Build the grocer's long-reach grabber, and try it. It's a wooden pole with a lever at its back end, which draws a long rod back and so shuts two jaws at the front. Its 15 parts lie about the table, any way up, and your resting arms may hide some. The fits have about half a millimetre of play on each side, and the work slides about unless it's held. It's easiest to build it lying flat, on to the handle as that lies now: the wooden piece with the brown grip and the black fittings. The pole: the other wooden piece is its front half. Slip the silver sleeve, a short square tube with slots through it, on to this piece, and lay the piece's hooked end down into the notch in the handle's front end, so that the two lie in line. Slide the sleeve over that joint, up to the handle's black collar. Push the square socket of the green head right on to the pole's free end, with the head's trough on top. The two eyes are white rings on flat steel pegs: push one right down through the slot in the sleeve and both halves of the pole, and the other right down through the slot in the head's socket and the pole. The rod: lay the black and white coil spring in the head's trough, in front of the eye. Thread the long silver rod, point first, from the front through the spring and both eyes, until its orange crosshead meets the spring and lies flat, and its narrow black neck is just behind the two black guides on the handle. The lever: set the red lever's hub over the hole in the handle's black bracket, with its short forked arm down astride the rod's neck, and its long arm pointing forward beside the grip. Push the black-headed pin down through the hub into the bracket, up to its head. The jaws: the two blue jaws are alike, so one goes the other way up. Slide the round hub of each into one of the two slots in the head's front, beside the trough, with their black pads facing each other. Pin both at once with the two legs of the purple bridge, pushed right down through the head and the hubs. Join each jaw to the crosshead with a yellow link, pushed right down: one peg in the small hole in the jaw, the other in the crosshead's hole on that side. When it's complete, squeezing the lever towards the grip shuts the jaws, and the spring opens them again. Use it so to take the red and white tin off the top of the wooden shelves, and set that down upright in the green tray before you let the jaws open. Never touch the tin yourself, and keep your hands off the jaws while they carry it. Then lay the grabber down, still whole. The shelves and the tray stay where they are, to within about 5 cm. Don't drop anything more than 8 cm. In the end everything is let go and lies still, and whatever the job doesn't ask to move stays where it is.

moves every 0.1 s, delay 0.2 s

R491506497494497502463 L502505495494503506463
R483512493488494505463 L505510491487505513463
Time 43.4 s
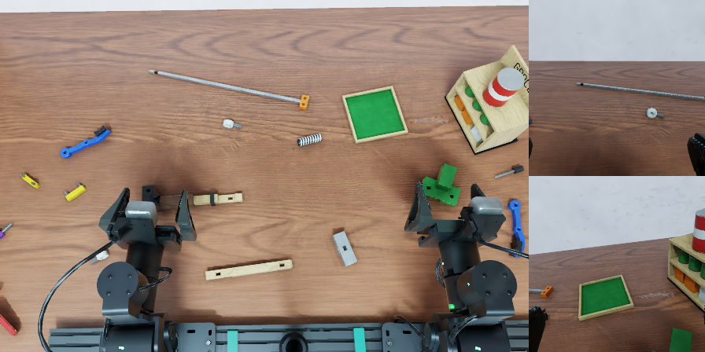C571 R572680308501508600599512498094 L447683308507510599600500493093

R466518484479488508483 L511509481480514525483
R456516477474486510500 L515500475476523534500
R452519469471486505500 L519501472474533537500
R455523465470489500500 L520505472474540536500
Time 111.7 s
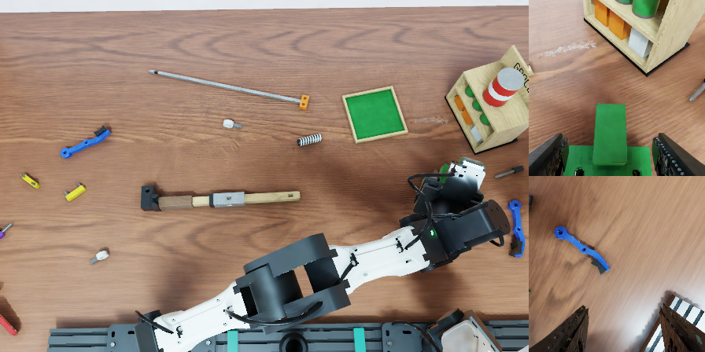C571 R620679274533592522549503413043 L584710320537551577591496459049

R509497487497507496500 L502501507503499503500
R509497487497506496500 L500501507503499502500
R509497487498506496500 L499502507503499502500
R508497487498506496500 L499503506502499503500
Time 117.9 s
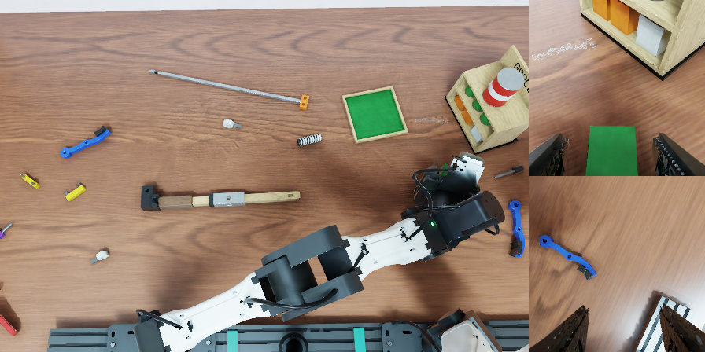C571 R622678271538591517543499410043 L587719327535549580592501460028

L499501499500500500475
L499501499500500500475
L499501499500500500475
L500488499500500499490
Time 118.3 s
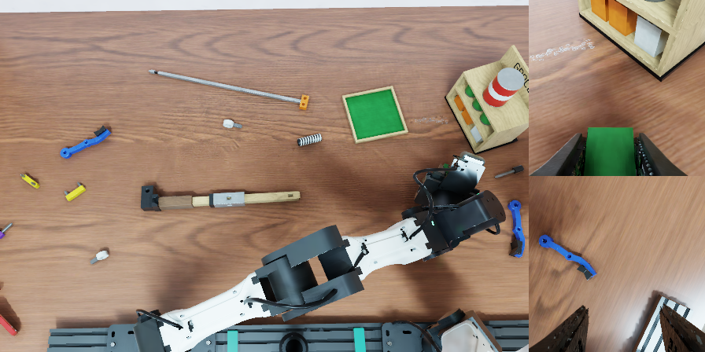C571 R622678271538591517543499410043 L587719327535549580591500460026

L500475499501500497490
L500462499501500497490
L500450499501500496490
R490501507506499500540 L493438501501497491490
R481502514511498499540 L488427505502495485490
R460505529521495501528 L464431510500487474490
R443508543529492505511 L442446514498480466490
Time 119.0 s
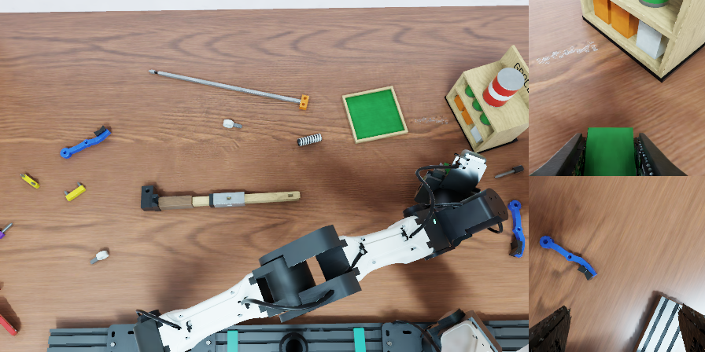C571 R621677271540589520542501409082 L586711327535549580592499460026

R431509550534490511505 L423465517496475461490
R428509551535490516500 L415477518495473458490
R426510550533489522500 L412480517496473456490
R425513547529488527500 L413477516497473454490
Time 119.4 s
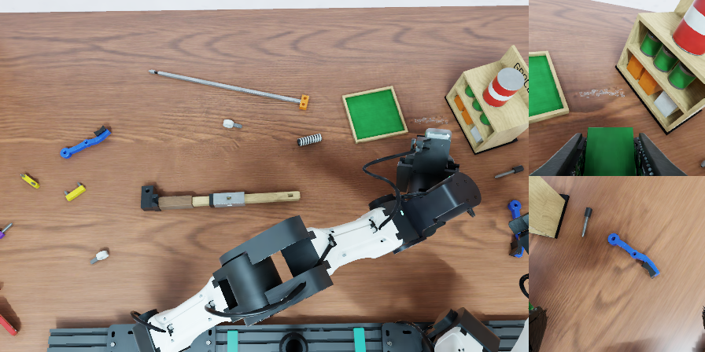C571 R602677287536575556556530423093 L567700334534537587591463480026

R425513544525486531500 L414475515498474453490
R426514542521484533500 L413475515499475452490
R426515540515480535500 L413478514501477452490
R424517538511477535500 L414480513502479452490
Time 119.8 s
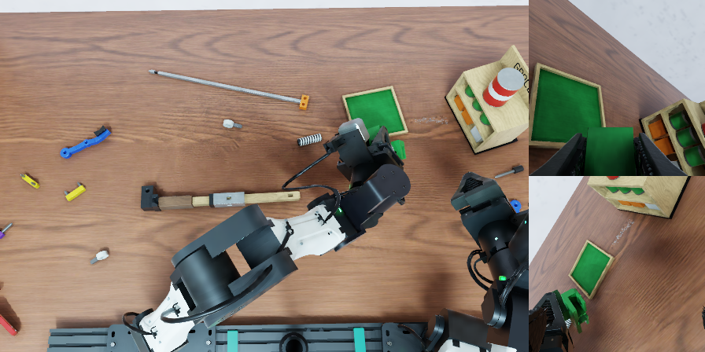C571 R578677306505553585558567455093 L541695341524524594566425502026

R422521537505472535500 L415483512503481453490
R420526534500468533500 L418484511505483454490
R420527531495464532500 L435486507505488461490
R418527528493460530500 L452490502504492469490
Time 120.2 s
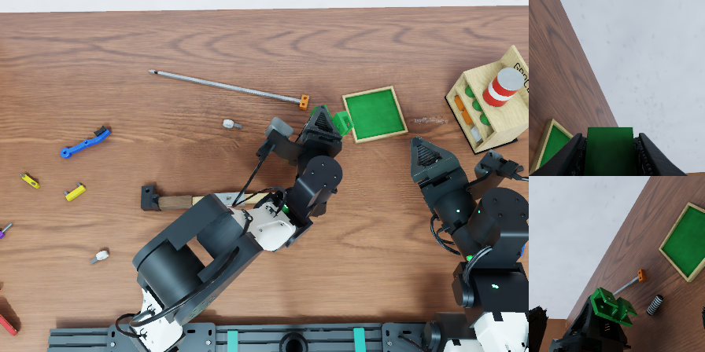C571 R555675324467527591541590488093 L513690349508510599521403508026

R420525524490459527500 L476491496502497480490
R421513524491459525500 L490491493501500488490
R433503519493468518500 L497491492501502492490
R445503511494477512500 L497491492501502495490
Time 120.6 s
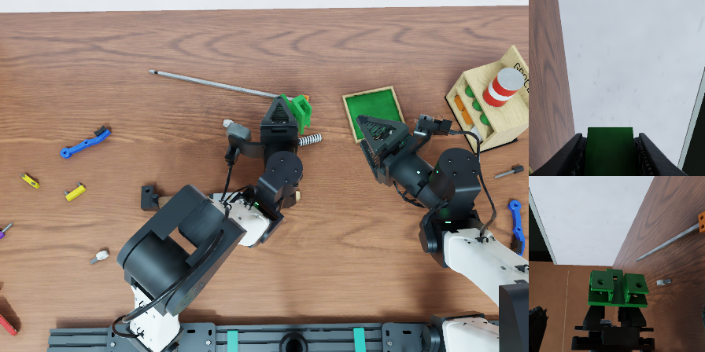C571 R531683338430515570517599496093 L502689352501506600498400506026

R463500503496486507500 L497492492501502496490
R475500502498491504500 L496492492501501497490
R485501500499495502500 L496492492501501497490
R489501499500496501500 L496492492501501497490
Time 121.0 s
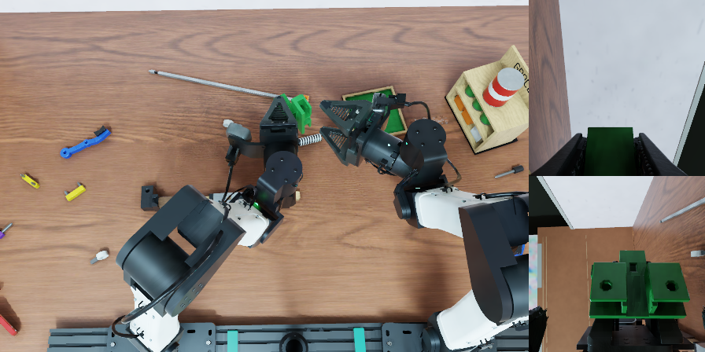C571 R518684342418510557508599493093 L503689352502506600496400506026

R491501498500496501500 L496492492501501497490
R491501499500496500500 L496492492501501497490
R491501499501497500500 L496492492501501497490
R491501498501497500500 L497492494
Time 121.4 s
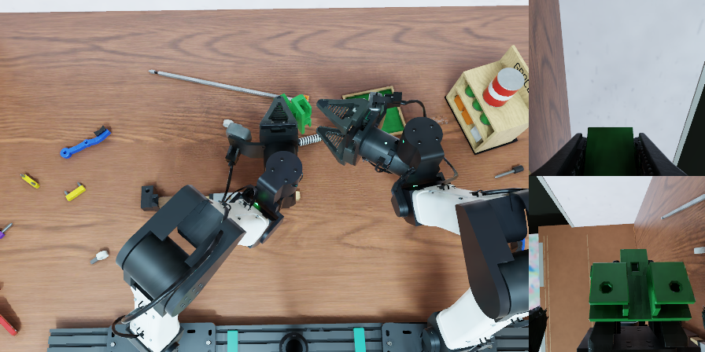C571 R518684342418510556507599492093 L502689351502506600496400506026

R492503498500497500500 L499495497
R492503498500497500500 L500499498
R492503498500497500500
R492503498500497500500
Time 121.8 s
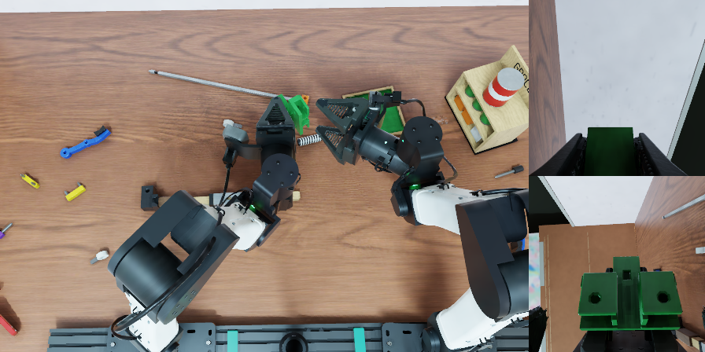C571 R517683342418510556507599493093 L502686350502505600494400505026

R492503498500497500500
R494501499
R496499499
R498498500
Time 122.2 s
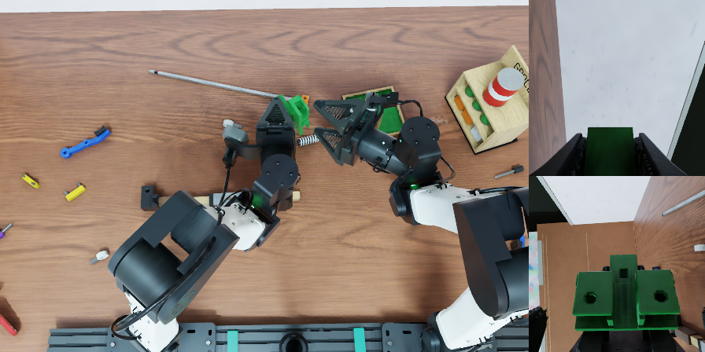C571 R516685341417511555507599492093 L501687350502505600494400505026

R498499500
hold
hold
hold
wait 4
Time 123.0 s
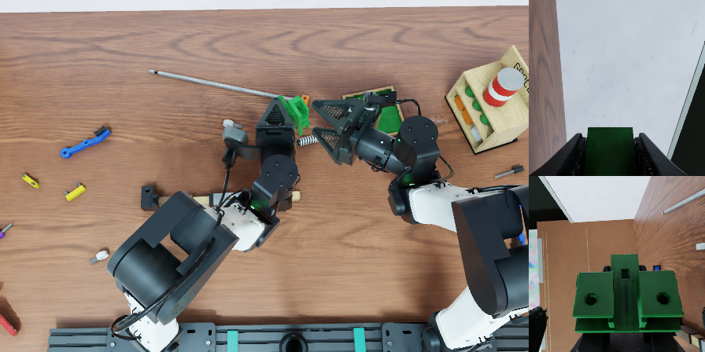C571 R515684342416510554507599493093 L501687350503505600494400505026

hold
R499500501
R497501502
R495502504
R494503505
R495503507499501499500
R498502505
R499502505
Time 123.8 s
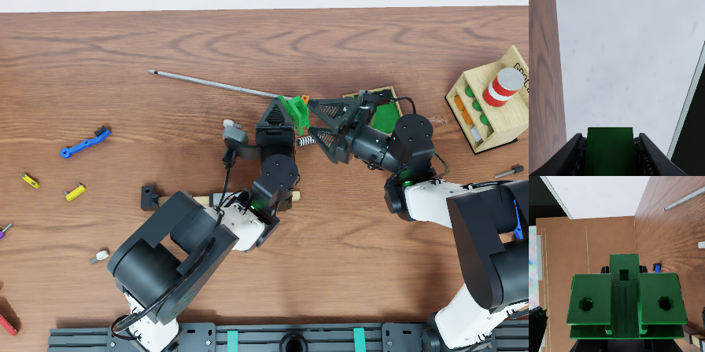C571 R513685342415510552507600493093 L501687350503505600494400505026

R498504505
R499505505
R501505504
R502504504499503499500
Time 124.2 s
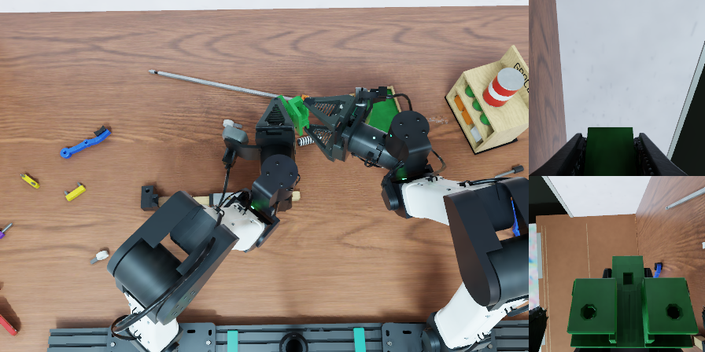C571 R511684343415509551507600494093 L501687350503505600494400505026

R502503503499503499500
R503503503499503499500
R503503503
R503503503
R503503503
R503503503
R503503503
R503503503
R502502502
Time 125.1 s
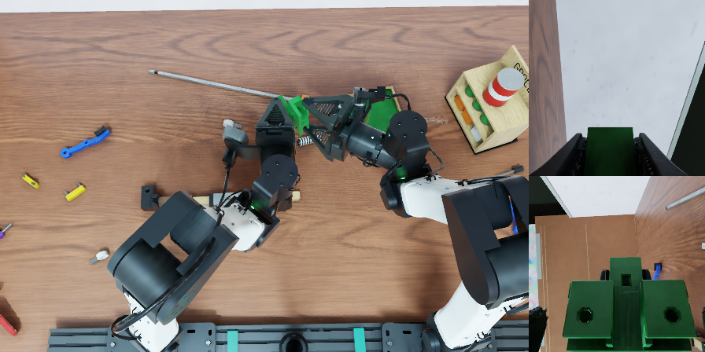C571 R512685343415510552507599493093 L501687350503505600494400505026

hold
hold
hold
R499501502
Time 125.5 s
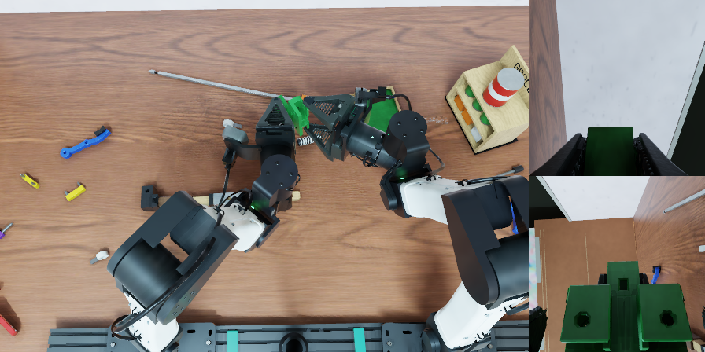C571 R512685344416511553508599492093 L501687350503505600494400505026

R496501503
R493501504
R491501505
R491501505
R493501505
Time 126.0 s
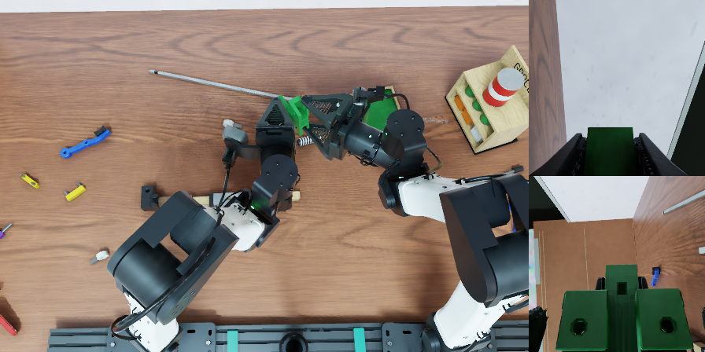C571 R510686345416511553508599492093 L501687350503505600494400505026

R493501505
R493501505499500499500
R495501503
R497499502
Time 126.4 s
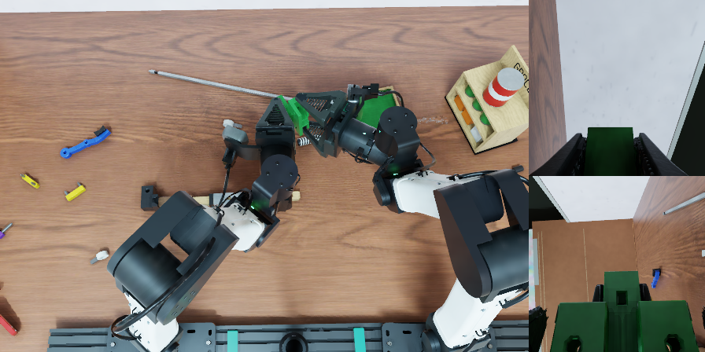C571 R508686346416512553508599491093 L501687350503505600494400505026

R498498501
R498499501
R498499500
hold
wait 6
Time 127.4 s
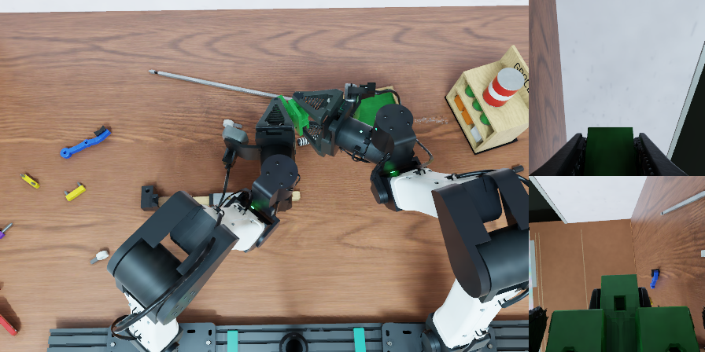C571 R508686347416512553509599491093 L501687350503505600494400505026

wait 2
R500500500500500500460
R500500500500500500460
R500500500500500500460
R501500500500500500460
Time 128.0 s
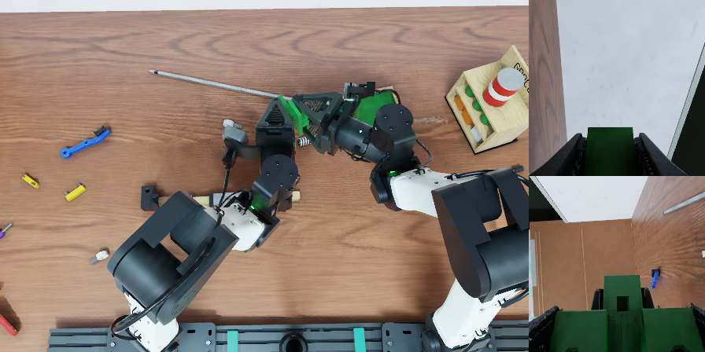C571 R507686347416512553509599491074 L501687350503505600494400505026

R501500500500500500460
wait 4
L500499500500500500520
L500499500500500500520
L500500500500500500517
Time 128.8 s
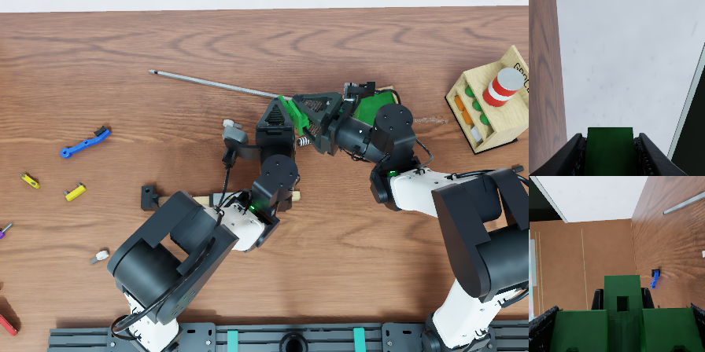C571 R507686347416512553509599492074 L501687350503505600494400505028

hold
L500503500
L500503501
L502503498
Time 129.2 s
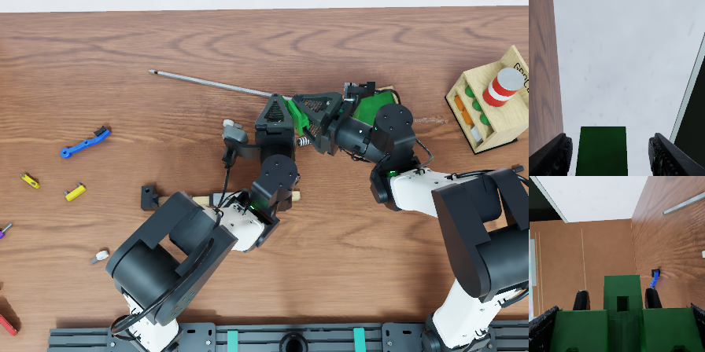C571 R507686347416512553509599492074 L501686350503504600493400504045

L504503495
L503502488499501501500
L502502481
L500503472498501504500
L497504467498499507500
R502503498503499496490 L488508470494500523522
R504505495506498491490 L481513475491501539522
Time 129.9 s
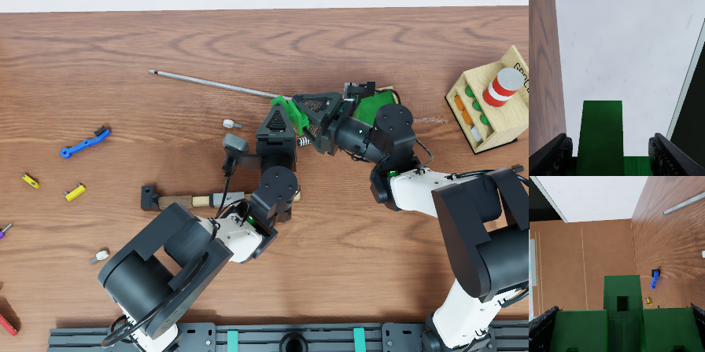C571 R507686347416512553509599492074 L502685342506505600494400505045

R509510487516492477490 L474515482487504555511
R515510480527486466490 L472516486485508564500
R520501476540476461490 L472515488484514567500
R522496476549468460490 L471515490482518567500
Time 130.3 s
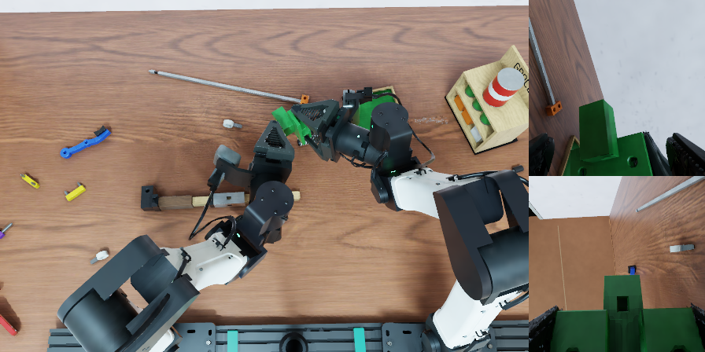C571 R510697343418531548530595491074 L495689333504522597540410518067

R521496477553460464490 L473517490480522565500
R519495479554455469490 L476515491479526561500
R519496480555451476490 L480509495478531555500
R518497479555448482490 L482504497478534551500
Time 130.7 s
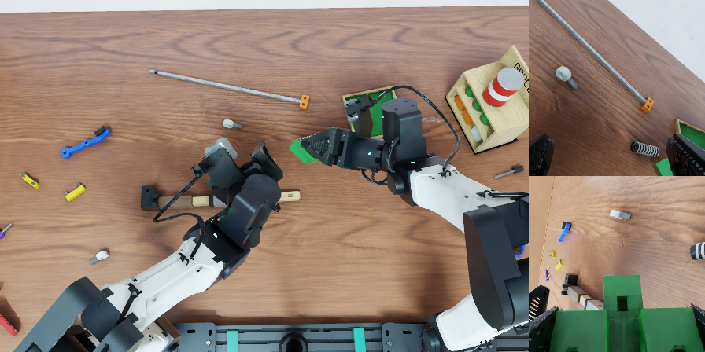C571 R519704333421552532561573532074 L482696327498548588590462522067

R519499479555447490490 L483503497477537546500
R519504478553446495490 L483504496475540542500
R518511478551448501490 L483505496475543537500
R516513478551450506490 L483505496474545532500
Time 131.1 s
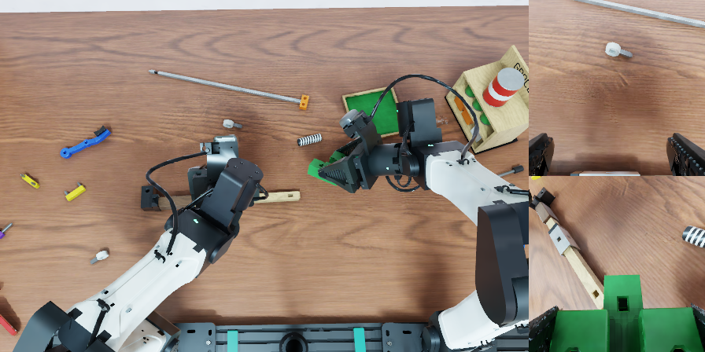C571 R526707325420558514544541580074 L472700323494571570599514494067

R506514483544460509490 L483507495474548526500
R497516488536469510490 L483510495473550522500
R487514492523481508490 L483512494474551516500
R482513494511490507490 L484513494474552511500
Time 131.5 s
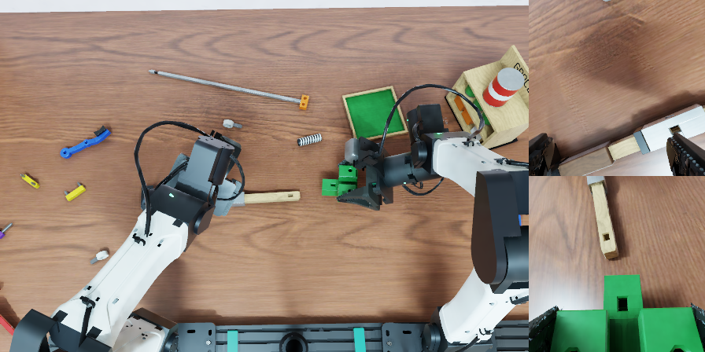C571 R529715319416554500506509599074 L462702320495588547580532450067

R482508491502495506490 L484512493476553504500
R484508485496497505490 L484512494478554499500
R489504487495499504490 L486513495482551494500
R493501488494500504490 L489515496486548490500
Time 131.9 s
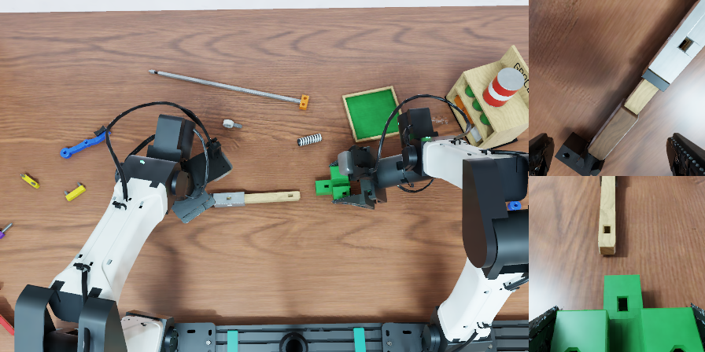C571 R526719320415553500497494600074 L454707315502598519546516413067

R495501488493500504490 L498519498490537490500
R495501488493500504490 L504523501494527492500
R495501488493500504490 L507519502497517494500
R495501489494500503490 L505515502498509496500
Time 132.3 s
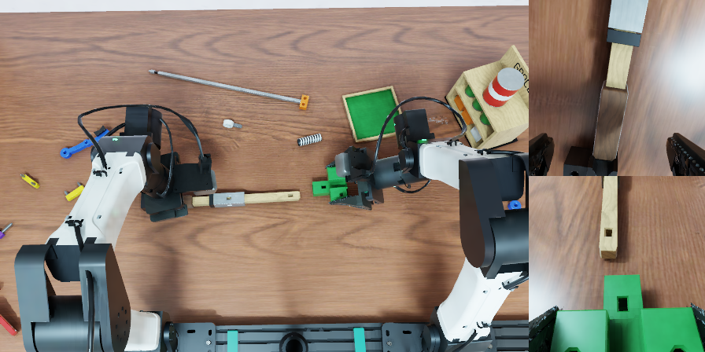C571 R525719320415552500497494600074 L451713314513599502511501401067

R495501489494500503490 L504511499497505497500
R495501488494500503490 L503510496495502497500
R495501488494500503490 L502509495495501497500
R495501488494500503490 L502509495495501497500
